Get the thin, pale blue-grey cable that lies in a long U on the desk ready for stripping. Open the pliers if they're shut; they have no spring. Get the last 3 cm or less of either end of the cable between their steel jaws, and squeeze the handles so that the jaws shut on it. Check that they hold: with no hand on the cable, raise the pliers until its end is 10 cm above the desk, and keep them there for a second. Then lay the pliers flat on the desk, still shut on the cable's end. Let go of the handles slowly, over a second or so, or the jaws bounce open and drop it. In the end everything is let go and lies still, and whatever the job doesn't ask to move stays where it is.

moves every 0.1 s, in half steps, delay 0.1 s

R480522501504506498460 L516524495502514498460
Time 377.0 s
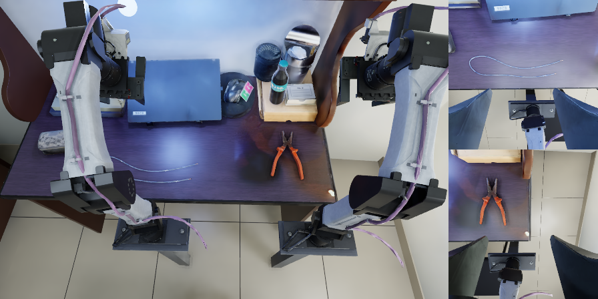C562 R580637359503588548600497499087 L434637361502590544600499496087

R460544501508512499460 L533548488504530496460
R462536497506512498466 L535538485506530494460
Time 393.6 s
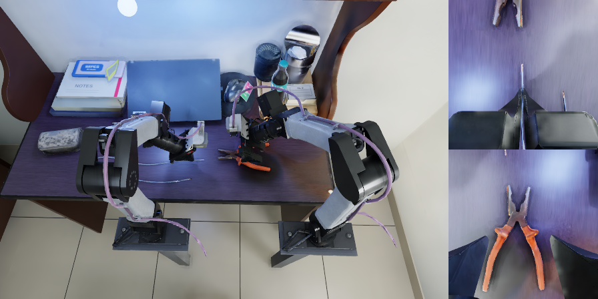C562 R508700355429570504498492600086 L472707351566575501504498400001

R494508477489496507500
R493500489495498508500
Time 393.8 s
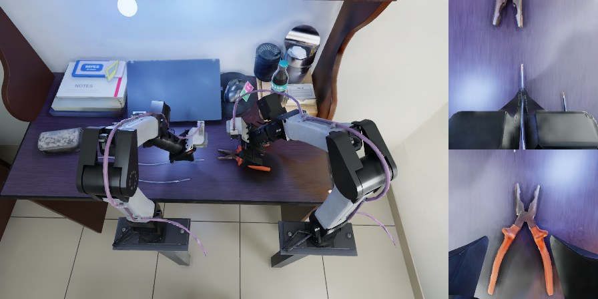C562 R508702352428570500496496600086 L472707351566575501504498400001

R494498496
hold
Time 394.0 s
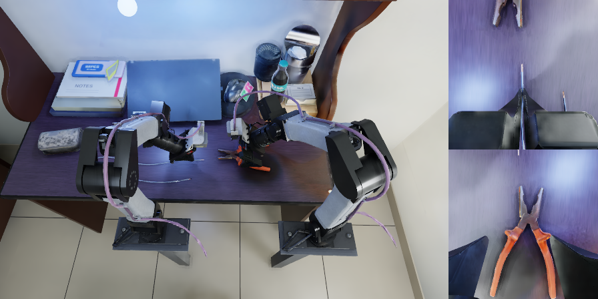C562 R508702351427568499496497600086 L472707351566575501504498400001

hold
hold
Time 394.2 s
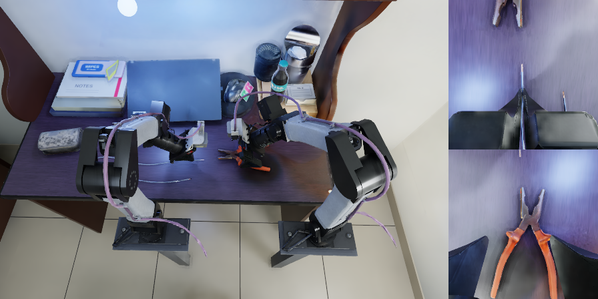C562 R507702351426567498495498600086 L472707351566575501504498400001

hold
R507500509500506498500 L509500511500504500499
R513500513500510498500 L520500524500508500499
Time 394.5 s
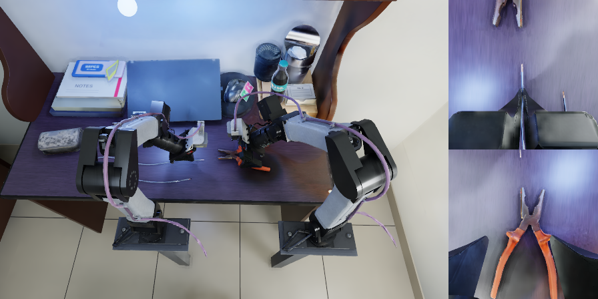C562 R507702351426567498495498600086 L472707351566575501503498400001

R513500513500510498500 L518500523500508500499
R513502511498510498500 L518502525498508500499
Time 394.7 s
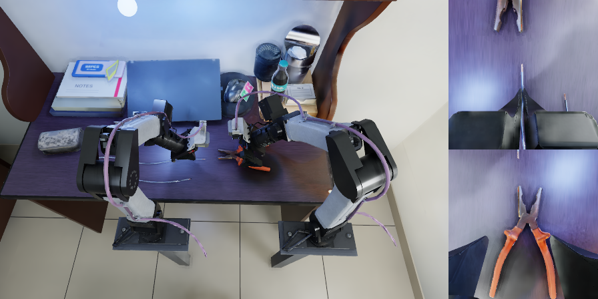C562 R508702352426567500497498600086 L474707352566575500501499400001

R513502511500510498500 L518504521496508500499
R513502513500512498500 L520504524496508500499
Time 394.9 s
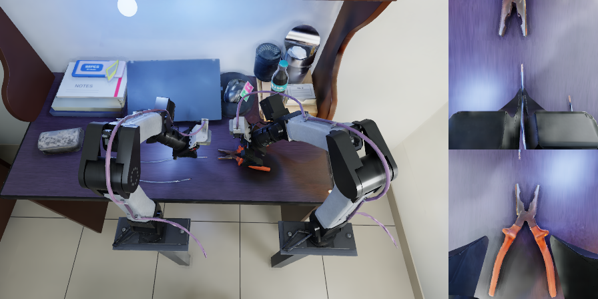C562 R509702353426567501499498600086 L475706354566575499499500400001

R511502509500508498500 L513506517
R508500505500506496500 L513506509
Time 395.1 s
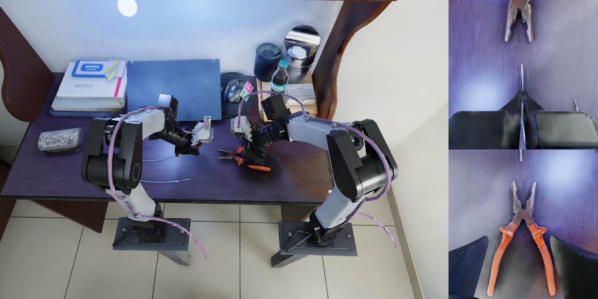C562 R510702354425567502501498600086 L477706356566575498497500400001

R506502504 L516506507496504500499
R504502504 L518506507496506500499
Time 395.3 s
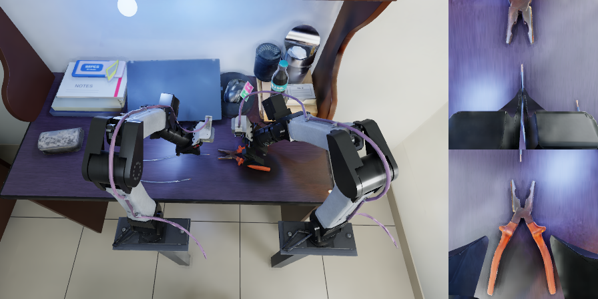C562 R510702354425567503502498600086 L477706356566575498497500400001

R504504504 L517506509496506500499
R504506504 L517508509496504500499
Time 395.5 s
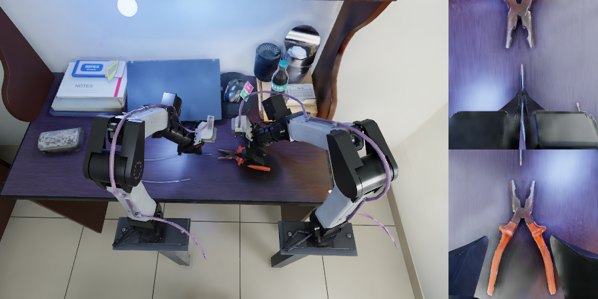C562 R510702354425567503502498600086 L479706356566575496494500400001

R504506502 L514508507494504500499
R504506502 L508508507
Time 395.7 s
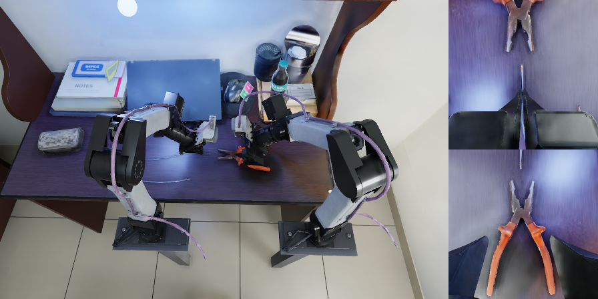C562 R510702354425566503502498600086 L480706356566575495493500400001

R504504502 L503506508
R504504502 L502506504
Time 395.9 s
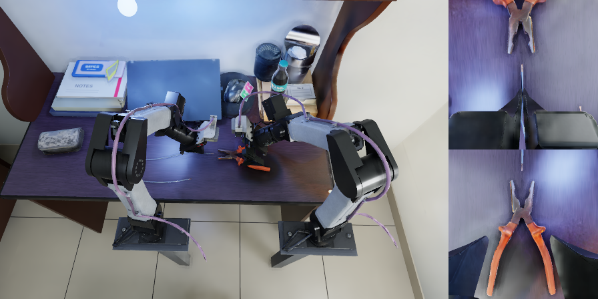C562 R510702354425566503502498600086 L481706357566575495492500400001

R504504502 L502506504
R504504502 L502506502
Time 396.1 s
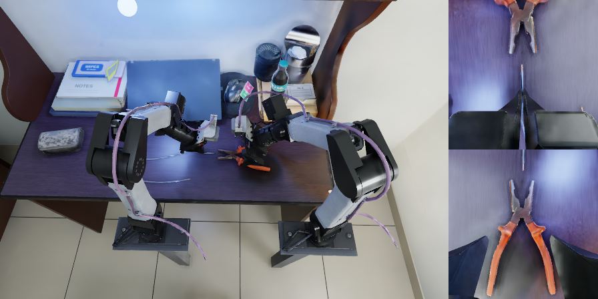C562 R510703354426567503503498600086 L481707357566575495492500400001

hold
hold
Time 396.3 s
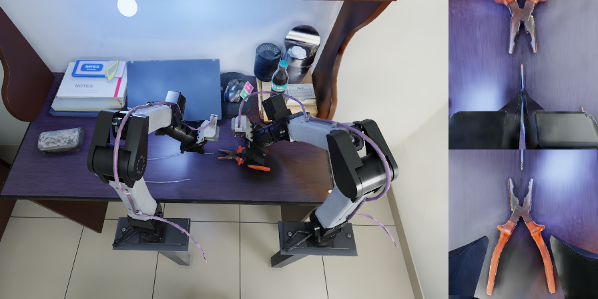C562 R510703354426567504503498600086 L481707358566575494492498400001

hold
hold
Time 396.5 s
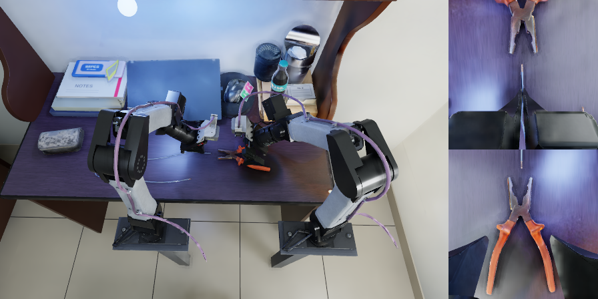C562 R511703354427568505504498600086 L481707358566575494492498400001

hold
R500506498 L510500497
R498512498 L518500497
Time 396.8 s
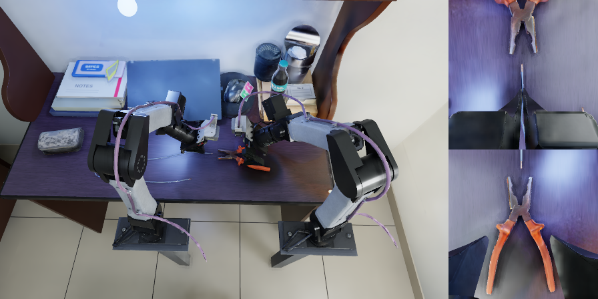C562 R511703355427568505504497600086 L481707358566575493492498400001

R498516498 L525500494
R500518498 L522500496
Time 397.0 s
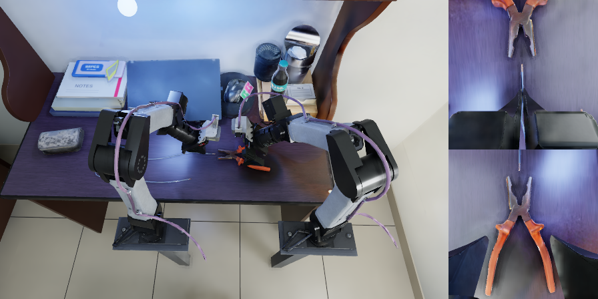C562 R511704355427568505504497600086 L483707357566575493491498400001

R500518496 L518500495
R500516498 L516500495
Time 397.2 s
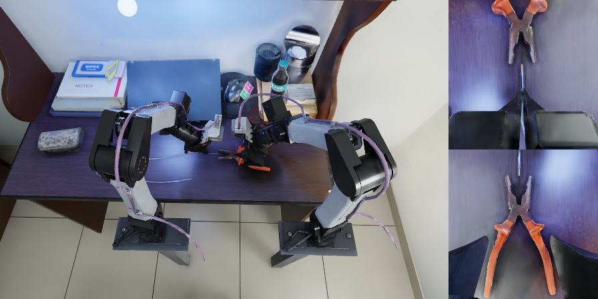C562 R511705355427568505504497600086 L484707357566574492491498400001

R500516498 L516500495
R500518498 L517502493
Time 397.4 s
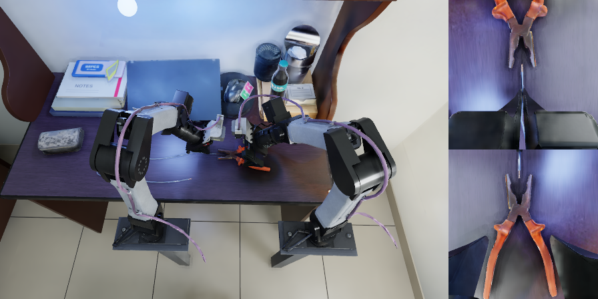C562 R511706355427568505504497600086 L486707357567574492491498400001

R500514496 L510502495
R500510496 L504502494
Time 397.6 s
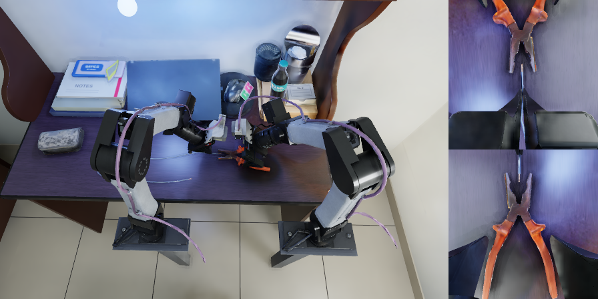C562 R511707355427568505504497600086 L488707357567574492491498400001

R500504498 L498504494
L498502496
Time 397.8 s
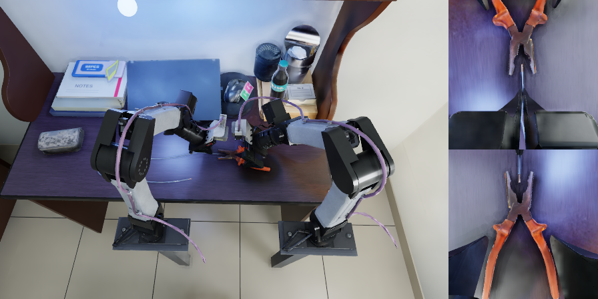C562 R511707354427568505504497600086 L488707357567574492491497400001

L498504496
L498504496
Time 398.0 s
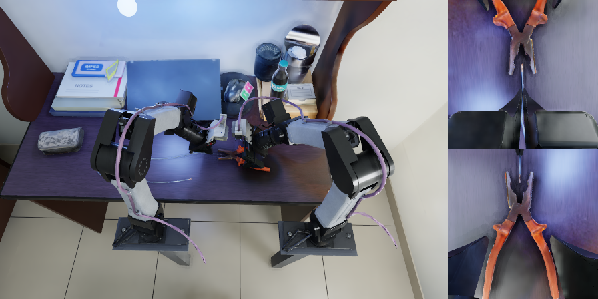C562 R511707354427568505504497600086 L488707357567574492492497400001

L496504494
L495504492
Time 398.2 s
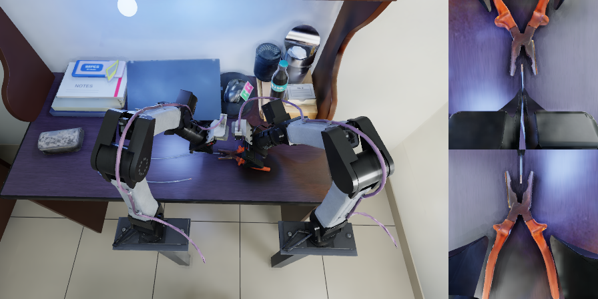C562 R511708354427568505504497600086 L488707357567574493492498400001

L494502494
L496500498
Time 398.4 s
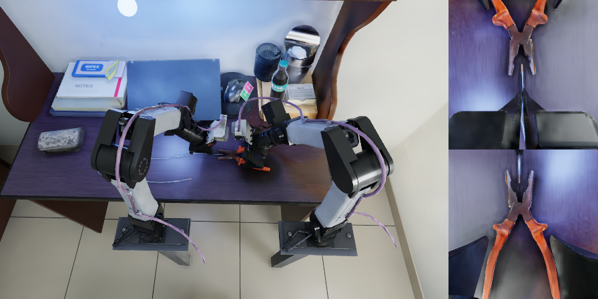C562 R511708354427568505504497600086 L488707356567574492492497400001

hold
L500496500
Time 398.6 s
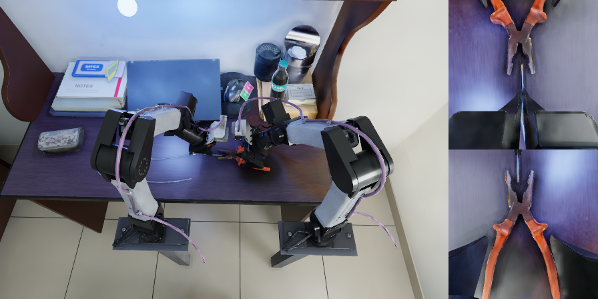C562 R511708354427568505504497600086 L488708356566575492492497400001

hold
hold
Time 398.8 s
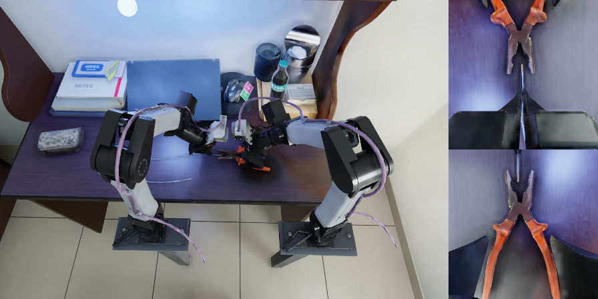C562 R511708354427568505504497600086 L488707356566575493492497400001

hold
hold
